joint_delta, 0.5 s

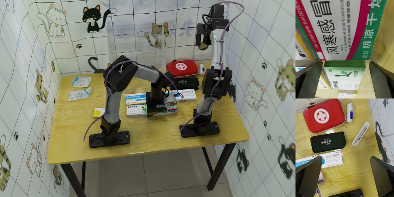R joints -14 74 95 -66 0 0, 291 -306 320, 68 -18 -71, -25 -97 0, 87. L joints -58 102 61 -48 0 36, 161 10 19, 1 0 -100, -100 7 -1, 82. Camera -692 134 1069, 66 -9 -74, -13 -99 0

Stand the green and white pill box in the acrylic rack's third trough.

L500500492502498497501
